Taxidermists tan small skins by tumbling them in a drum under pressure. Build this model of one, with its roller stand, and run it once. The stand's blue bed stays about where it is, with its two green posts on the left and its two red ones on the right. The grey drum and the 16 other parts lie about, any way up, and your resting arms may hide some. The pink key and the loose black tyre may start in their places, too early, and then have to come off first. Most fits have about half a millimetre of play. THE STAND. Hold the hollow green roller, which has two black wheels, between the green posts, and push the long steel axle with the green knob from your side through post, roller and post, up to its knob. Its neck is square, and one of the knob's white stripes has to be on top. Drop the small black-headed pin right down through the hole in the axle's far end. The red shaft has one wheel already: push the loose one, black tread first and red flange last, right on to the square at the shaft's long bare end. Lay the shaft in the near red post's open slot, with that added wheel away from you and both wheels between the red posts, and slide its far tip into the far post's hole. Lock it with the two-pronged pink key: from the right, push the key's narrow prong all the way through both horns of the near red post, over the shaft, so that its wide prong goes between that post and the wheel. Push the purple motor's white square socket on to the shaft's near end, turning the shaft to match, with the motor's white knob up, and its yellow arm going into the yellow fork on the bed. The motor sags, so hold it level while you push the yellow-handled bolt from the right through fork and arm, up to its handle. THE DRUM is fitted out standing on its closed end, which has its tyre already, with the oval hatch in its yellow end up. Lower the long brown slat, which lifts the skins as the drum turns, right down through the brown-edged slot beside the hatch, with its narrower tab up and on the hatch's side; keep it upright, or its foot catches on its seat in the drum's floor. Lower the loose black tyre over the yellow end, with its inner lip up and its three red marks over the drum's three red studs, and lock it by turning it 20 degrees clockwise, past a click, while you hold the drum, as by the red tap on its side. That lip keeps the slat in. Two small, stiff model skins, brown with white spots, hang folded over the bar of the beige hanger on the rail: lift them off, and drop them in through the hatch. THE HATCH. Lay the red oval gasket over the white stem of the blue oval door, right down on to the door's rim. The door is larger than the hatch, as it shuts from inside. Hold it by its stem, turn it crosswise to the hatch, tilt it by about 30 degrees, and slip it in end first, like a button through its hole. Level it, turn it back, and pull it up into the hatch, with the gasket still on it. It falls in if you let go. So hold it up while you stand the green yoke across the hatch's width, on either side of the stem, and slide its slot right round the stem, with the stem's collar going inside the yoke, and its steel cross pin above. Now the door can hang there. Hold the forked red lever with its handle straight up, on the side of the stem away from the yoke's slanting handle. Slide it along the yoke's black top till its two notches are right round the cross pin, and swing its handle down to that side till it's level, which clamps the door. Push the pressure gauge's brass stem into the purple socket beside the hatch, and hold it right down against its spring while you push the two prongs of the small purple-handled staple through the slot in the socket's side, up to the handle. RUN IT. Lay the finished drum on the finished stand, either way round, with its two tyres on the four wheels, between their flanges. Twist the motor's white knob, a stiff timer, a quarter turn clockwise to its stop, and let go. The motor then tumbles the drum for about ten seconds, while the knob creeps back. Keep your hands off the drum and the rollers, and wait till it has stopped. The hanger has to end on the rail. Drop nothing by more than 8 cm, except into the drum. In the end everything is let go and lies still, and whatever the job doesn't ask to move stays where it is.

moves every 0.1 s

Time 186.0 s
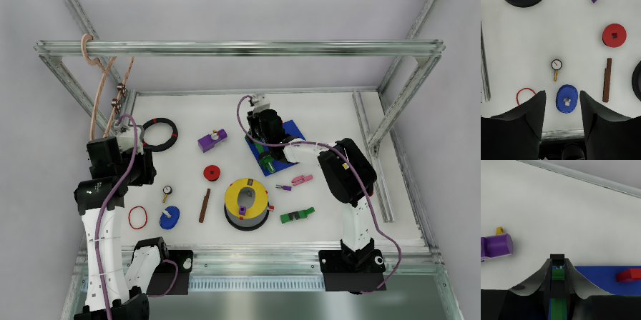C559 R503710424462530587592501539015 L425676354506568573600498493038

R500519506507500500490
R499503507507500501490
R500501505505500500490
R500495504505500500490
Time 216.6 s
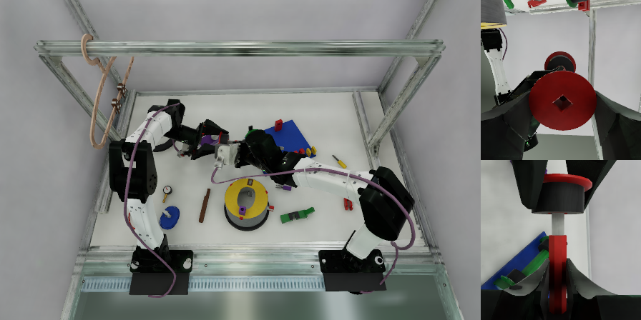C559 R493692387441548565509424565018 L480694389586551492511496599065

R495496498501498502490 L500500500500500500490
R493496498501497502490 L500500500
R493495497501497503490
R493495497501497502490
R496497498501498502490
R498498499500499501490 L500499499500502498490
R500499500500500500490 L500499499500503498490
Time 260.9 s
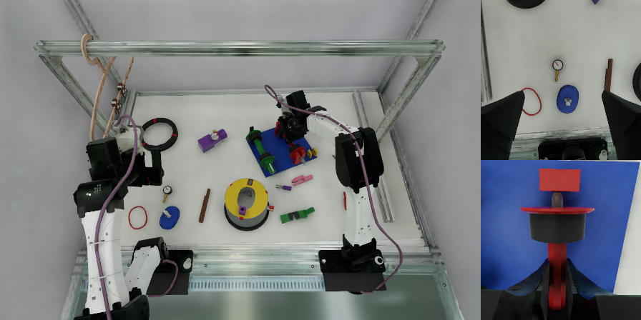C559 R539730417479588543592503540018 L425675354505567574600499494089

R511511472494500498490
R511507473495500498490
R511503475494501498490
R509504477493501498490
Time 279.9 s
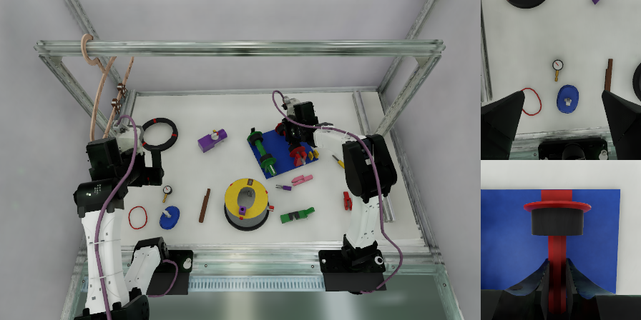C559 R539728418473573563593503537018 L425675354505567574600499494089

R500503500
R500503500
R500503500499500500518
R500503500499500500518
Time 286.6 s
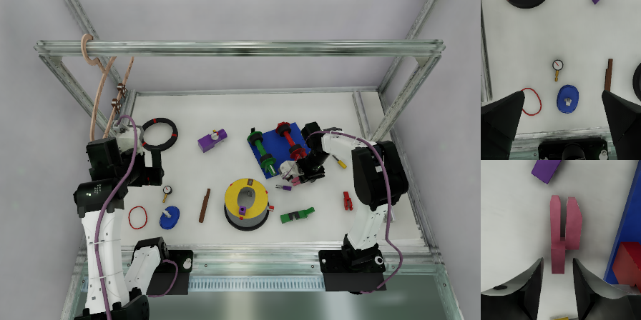C559 R555738376476597490462500593035 L425675354505567574600499494089

hold
hold
hold
R500499499500500500465
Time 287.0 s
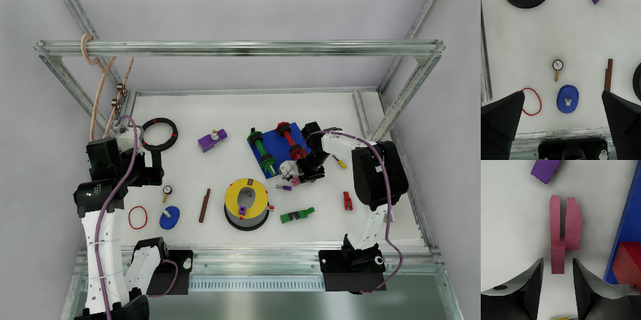C559 R555738376476597490463500593029 L425675354505567574600499494089

R500499499500500501465
R500499499500500500477
R501499498500500500488
R501499499500500500488
R501499499500500500488
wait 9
R502491497499500499490
R503482495498500498490
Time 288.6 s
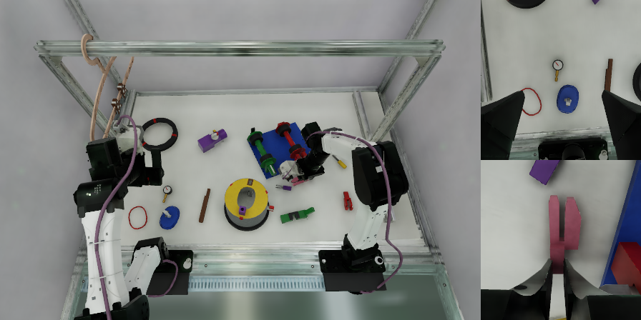C559 R555738375476597490463500593013 L425675354505567574600499494089

R507475492504501495490
R510468493511502492490
R515465482520503489490
R520467470524504487490
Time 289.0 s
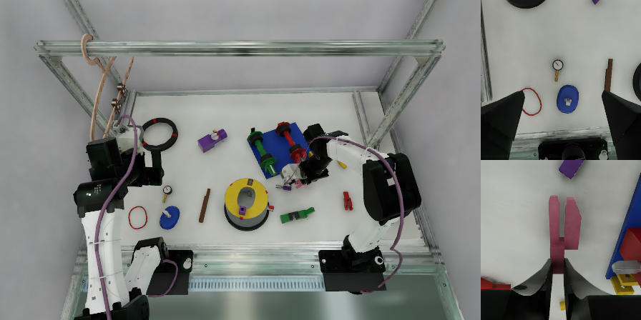C559 R557730368481598498463495593013 L425675354505567574600499494089

R527473467520508489490
R531476475517512492490
R541474494508522497490
R550473501498529500490
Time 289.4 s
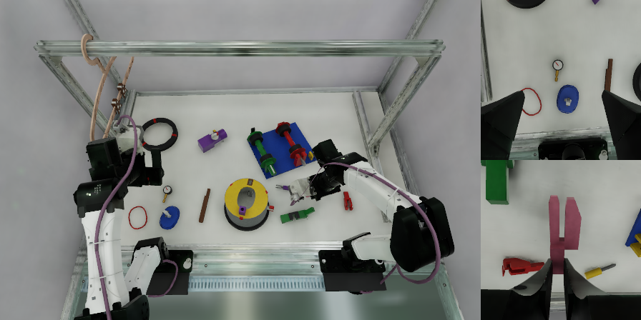C559 R566723357486598512472484595013 L425675354505567574600499494089

R558469517492533504490
R555462530491531507490
R541467545492519508490
R530475550493507507490
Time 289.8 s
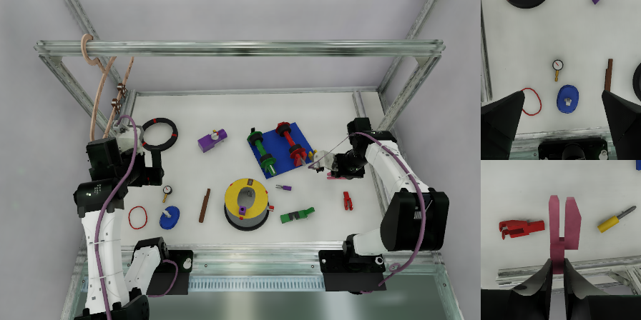C559 R584714367484598510505490599013 L425675354505567574600499494089

R513489555493492506490
R501497560494482506490
R487509564496474505490
R478517566496470505490
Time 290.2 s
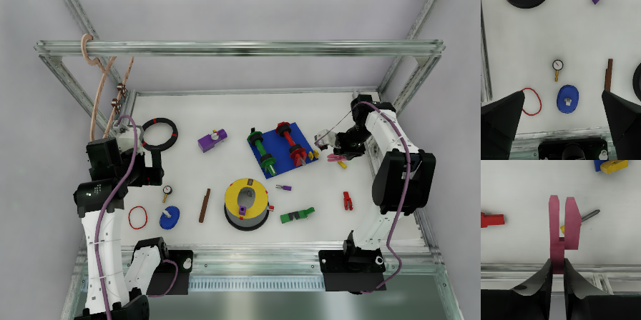C559 R585714386479598501493497600013 L425675354505567574600499494089

R472523557497471504490
R468525550498473504490
R471520533499480503490
R476514523500486502490
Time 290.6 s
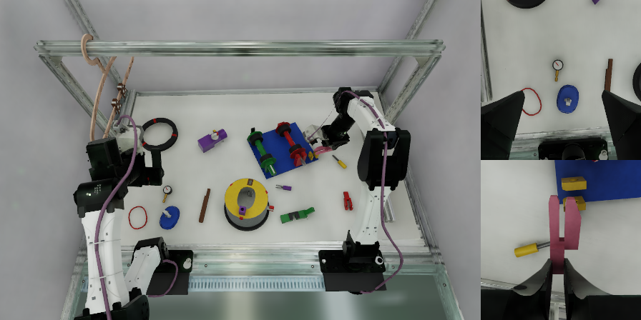C559 R576723400476597493470500595013 L425675354505567574600499494089

R477506510500492501490
R475501502500495500490
R481499501500497500490
R488499501
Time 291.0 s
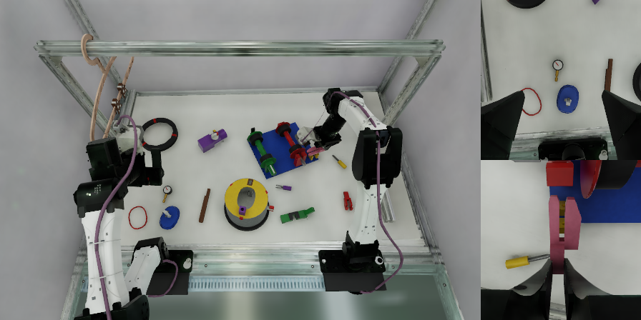C559 R570724400476597491464500593013 L425675354505567574600499494089

R496499502
R500499503
R500499503
R500499503
R500499503
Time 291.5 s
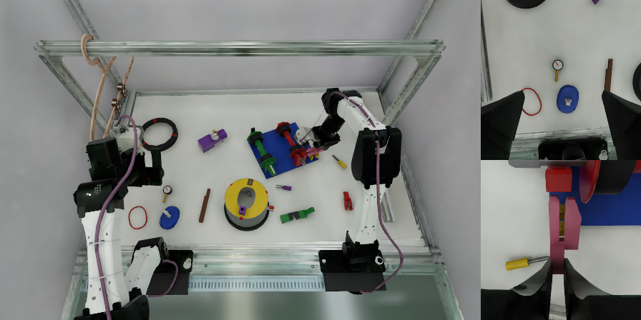C559 R569724400476597490464500593013 L425675354505567574600499494089

R500499503
R500499503
R500499503
R500499503
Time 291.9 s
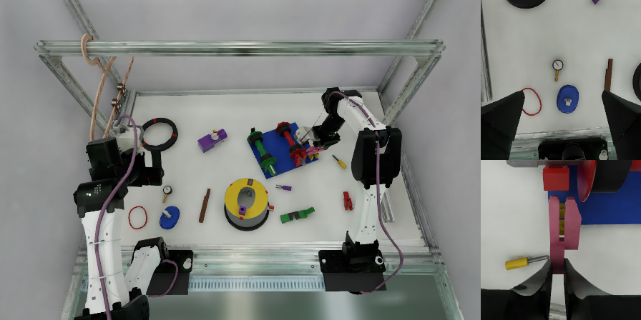C559 R569724401476597491464500593013 L425675354505567574600499494089

hold
hold
R500502498
R500502498
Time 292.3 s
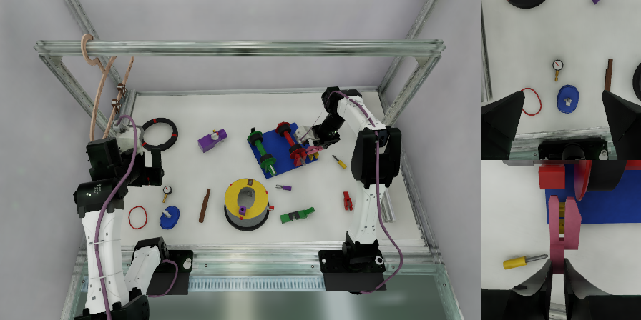C559 R569724401476597491465499593013 L425675354505567574600499494089

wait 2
R499502498500499499490
R498503498500499498490
R498503498
R498503498
R500503498
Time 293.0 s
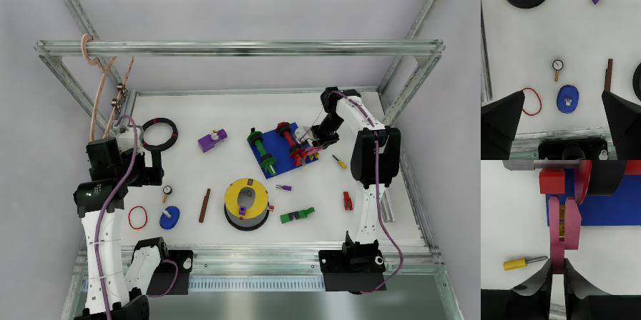C559 R568724401476597491464500593013 L425675354505567574600499494089

R501503498
R501503498
R501502499
hold
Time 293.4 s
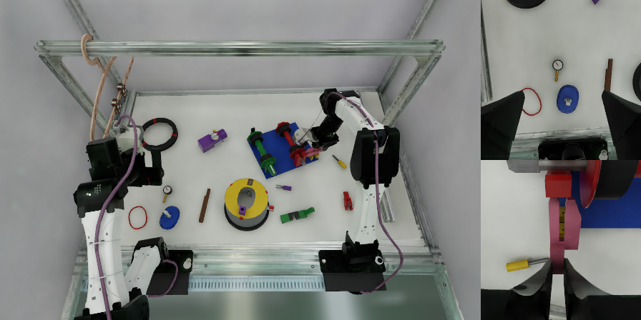C559 R568725400477597490464501593013 L425675354505567574600499494089

R501499503
R500499502
hold
hold
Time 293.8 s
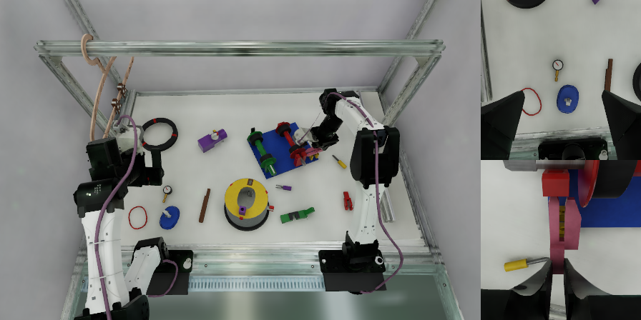C559 R569725400478597491464501593013 L425675354505567574600499494089

R500498500
R500498500
R500498500
R500498500
R500498500
R500498500
R500498500
R500498500
R500498500
R500498500
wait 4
R500498500
R500498500
R498498500
R496498499
R495499499
R493499499
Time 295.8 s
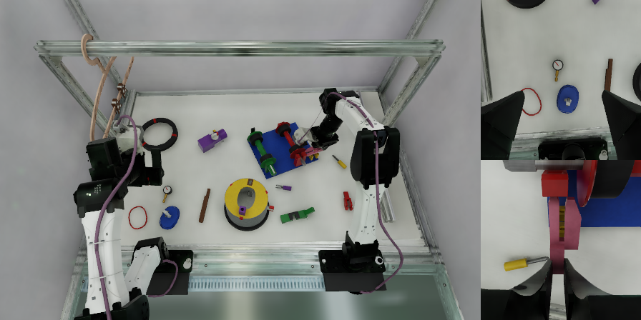C559 R568724401478597491464500593013 L425675354505567574600499494089

R494500498
R496500499
R497500499
R498500499
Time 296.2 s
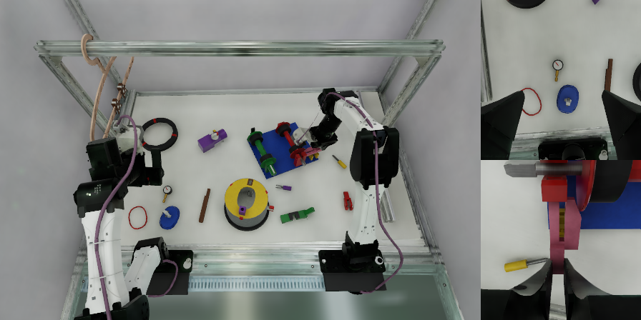C559 R567724400478597491464500593013 L425675354505567574600499494089

R498501499
R498501499
R498501500
R498501500
hold
hold
R498501500
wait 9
R497500500
R495500499
R495500499
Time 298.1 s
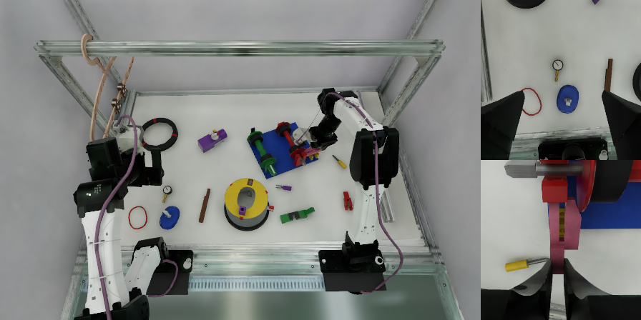C559 R567724400479597491464500593013 L425675354505567574600499494089

R495500499
R496500499
R496501499
R496501499
R496501499
R496501499
R496501499
R494499499
R493496499500499502490
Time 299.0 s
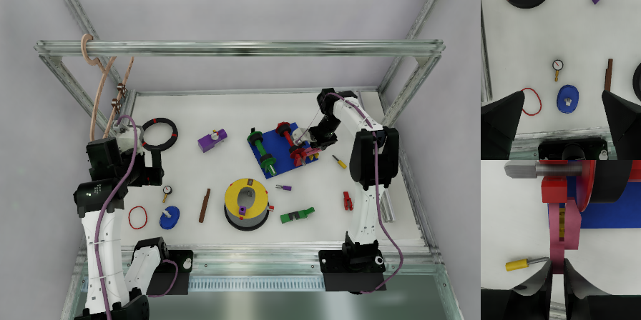C559 R567724400479597492464500593013 L425675354505567574600499494089

R492497498
R490497497
R489498497
R494499497
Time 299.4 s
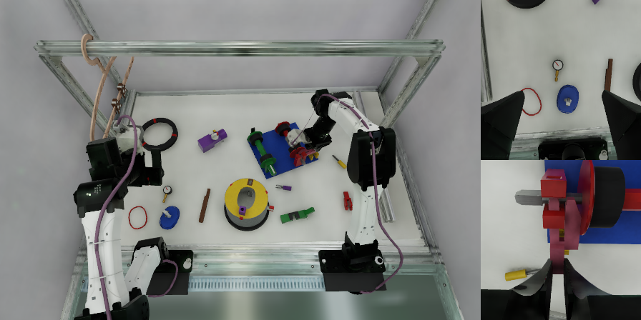C559 R561724398476597490461500592013 L425675354505567574600499494089

R504498500
R506498501501502498490
R505498501501502498490
R504498500
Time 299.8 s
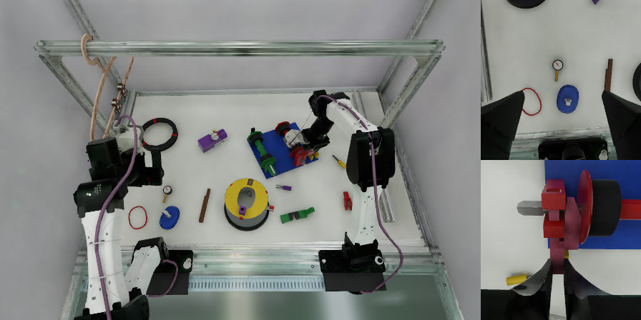C559 R559724398475596489462500592013 L425675354505567574600499494089

R502498499
R500498499
R499498498
R498499498
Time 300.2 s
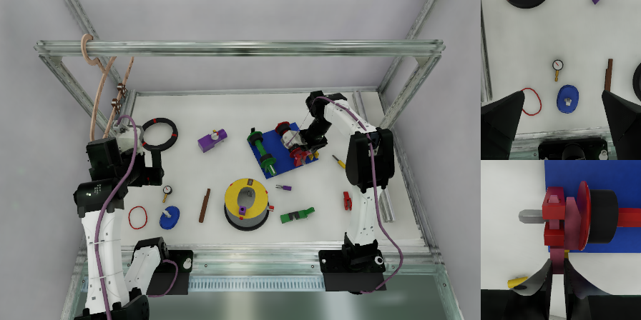C559 R557724397476596490462500593013 L425675354505567574600499494089

R499499499500501499490
R497499498
R496500497
R495501497
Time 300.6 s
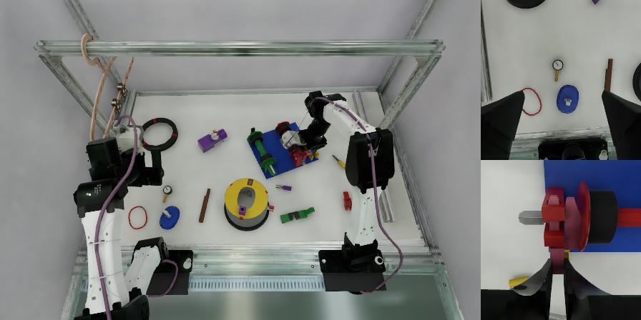C559 R557724397477597491463500593013 L425675354505567574600499494089

R496501497
R497501498
R496501498
R496501498
R496501498
R496501498
R498501499499499500490
R500501500499500499490
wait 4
R497500505502499500490
R495499510504498501490
R493498517506498502490
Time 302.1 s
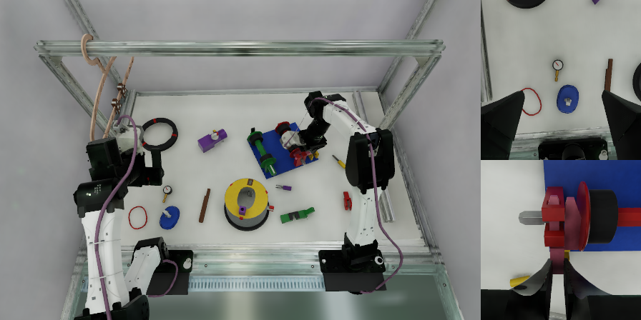C559 R557724397478597491464500593013 L425675354505567574600499494089

R490497522508497503490
R490497523508496503490
R489497525508496503490
R488497527508495503490
R487498529508495503490
R487498530508495504490
R486498531508494504490
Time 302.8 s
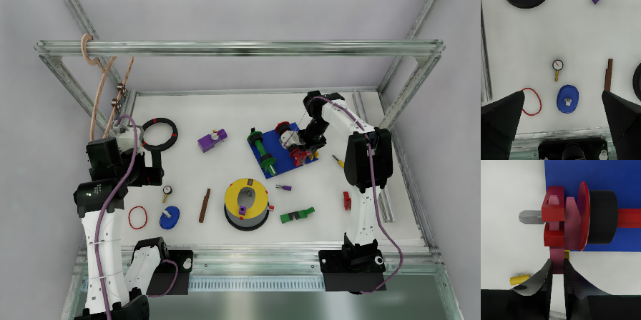C559 R557724397479597489463502593013 L425675354505567574600499494089

R487499529508495504490
R488499527507495503490
R489500525507495503490
R490500522506495503490
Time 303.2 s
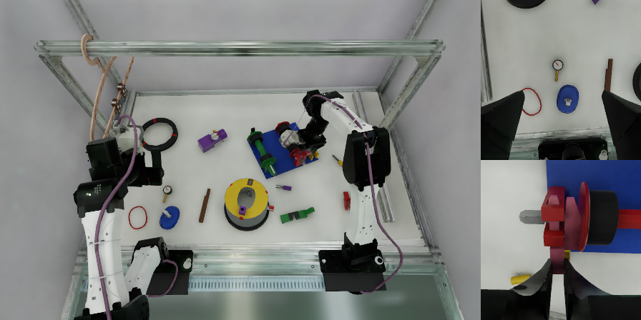C559 R557724397480597487463505593013 L425675354505567574600499494089

R491501519506495503490
R493501517505496502490
R494502514503496502490
R494501514503496502490
R494501514503496502490
R494501515504496502490
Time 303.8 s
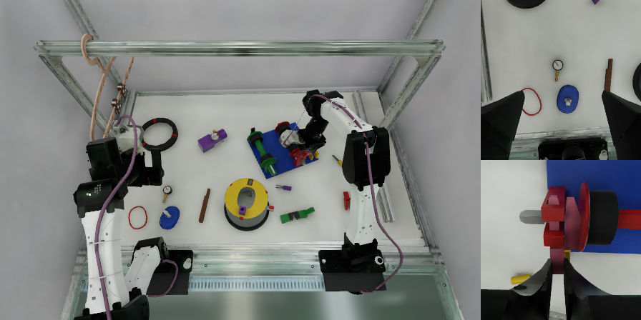C559 R557724397480597487463505593013 L425675354505567574600499494089

R493502515504496502490
R493501515504496502490
R494501514504496502490
R494501514504496502490
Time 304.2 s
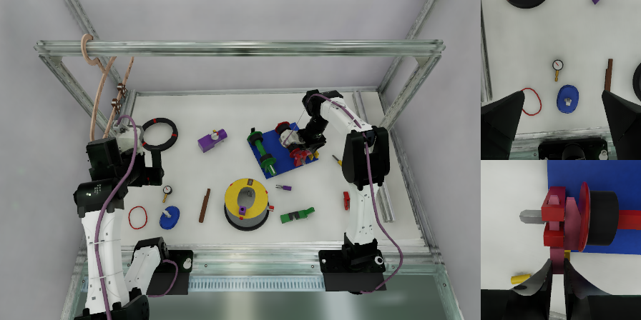C559 R557724397480597486462506592013 L425675354505567574600499494089

R494501514504496502490
R493501520507496502490
R493500526510496502490
R493499532513496502490
R492498538515496503490
R492497542517496503490
R492496546519496503490
R492495548520496503490
R492495548520496503490
R492494551521496503490
R492494554523496503490
R492493557524496503490
R492492559525496503490
R491492559525496503490
R492492559525496503490
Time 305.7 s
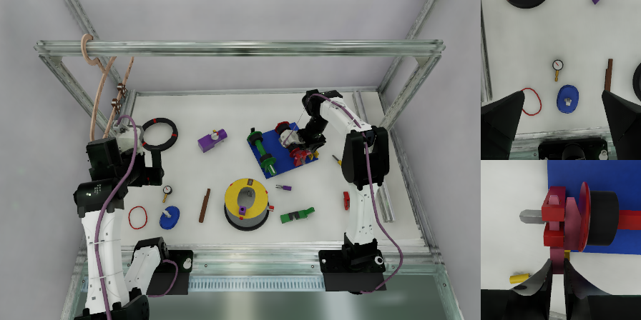C559 R557724397480597486462505592013 L425675354505567574600499494089

R492492558524496503490
R492492557524496504490
R492492557524496504490
R492492557524496504490
R492492557524496504490
R492492557524496503490
R491492559524496504490
R489492562524496503490
R488492564524495503490
R487492565524495504490
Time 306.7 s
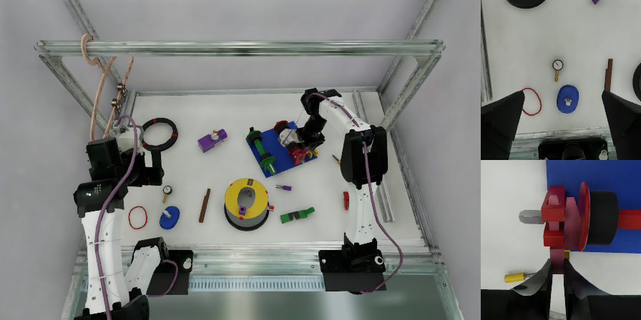C559 R556724399481597487460504592013 L425675354505567574600499494089

R487492564523495504490
R488492561522496504490
R490492557522497504490
R492492553521498504490
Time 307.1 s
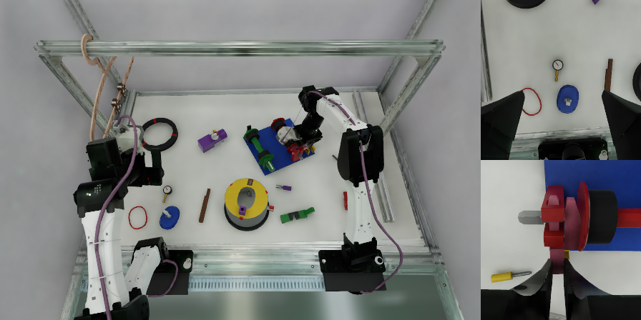C559 R555724403481598489458501591013 L425675354505567574600499494089

R497495537516499503490
R500498526511500502490
R500498525511500502490
R503499517508501501490
R505501510505501500490
R507502504503502500490
R507502504503502500490
R508502500501502499490
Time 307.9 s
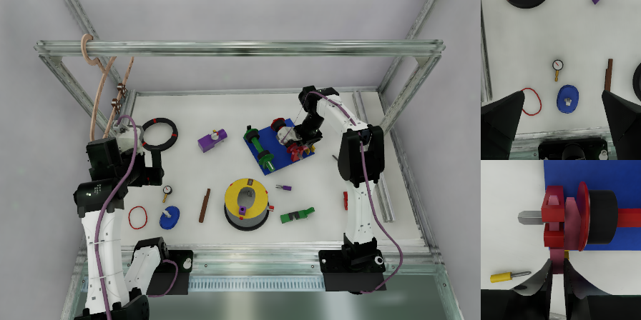C559 R555724403480598490458500591013 L425675354505567574600499494089

R509502496
R510503493498502498490
R511503491497503498490
R512503489496503498490
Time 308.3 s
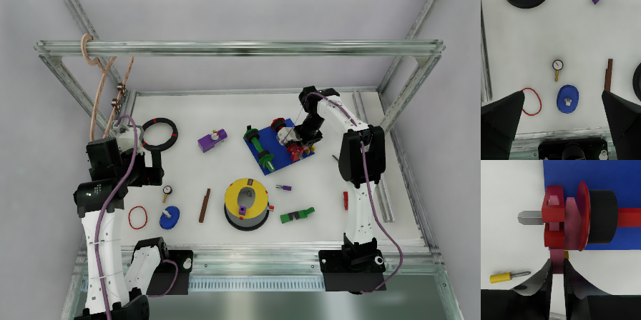C559 R555724403480598491458499591013 L425675354505567574600499494089

R513504486495503498490
R514504483494503497490
R514504484493503497490
R513504484493503497490
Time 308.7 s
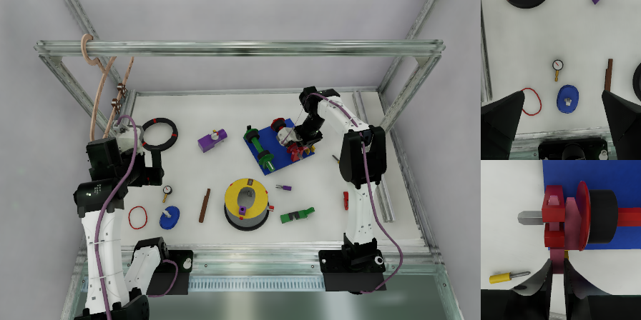C559 R555724403480598493458498591013 L425675354505567574600499494089

R513504484492503497490
R513504484492503497490
R513504484493503497490
R513504484492503497490
R513504484493503497490
R513504484493502497490
R513504484493502497490
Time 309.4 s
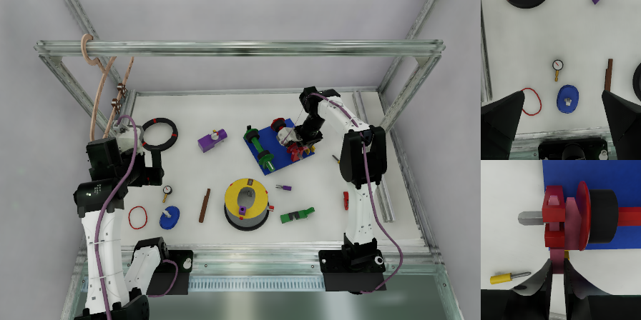C559 R555724403479598493459498591013 L425675354505567574600499494089

R512504485493502497490
R512503485493502496490
R512503485493502496490
R510503488494501497490
R507502490495501498490
R505501492497501498490
R504501493497501499490
R502501496498500499490
R500500498499500500490
R499500499
R499500499500500500514
R499500499500500500513
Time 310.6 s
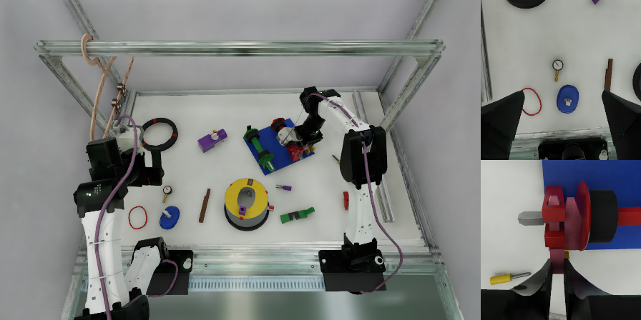C559 R555724402479597492459499591019 L425675354505567574600499494089

R499500499500500500512
R500497505
R500497505
R500497505
R499497505
R500497505
R500497505
R500497505
R500497505
R500497505
R500497505
R500497505
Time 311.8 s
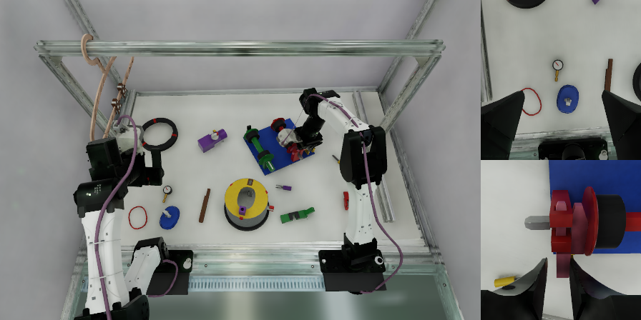C559 R554725401479597490459500591026 L425675354505567574600499494089

R500497505
R501497505
R501498505
R501497505
R501498505
R501498504
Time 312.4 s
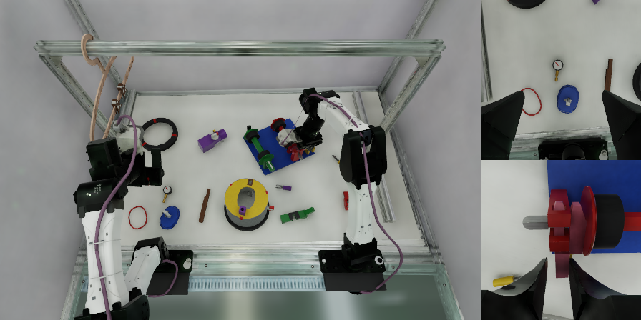C559 R554725402479597491458499591026 L425675354505567574600499494089

R500497503
R500498502
R500498502
R500498501
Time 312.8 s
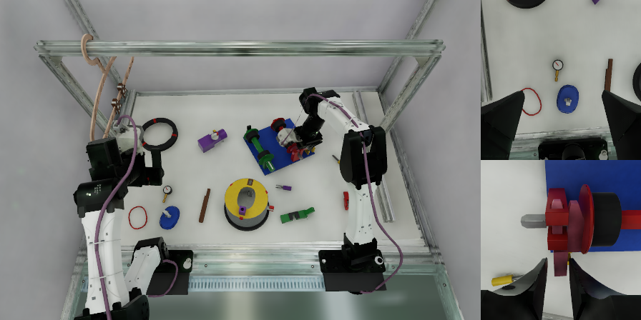C559 R554724402479597492458498591026 L425675354505567574600499494089

hold
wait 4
R503489494498500499500 L503495518504506501500
R506478489495500499500 L506491535508511503500
R508466481496500499524 L514493559510519505464
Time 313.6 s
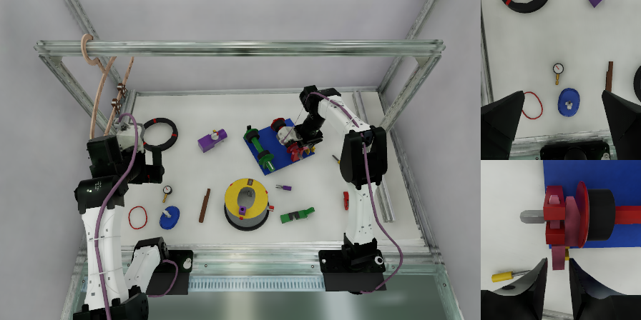C559 R554721403479598493459498591029 L425675358507566575600500490084

R511461472497501499524 L521495577511526507464
R517464458496508498518 L529503587512531507474
R521469450494515497500 L533506590513532508500
R528485447489531495500 L539511586515533507500
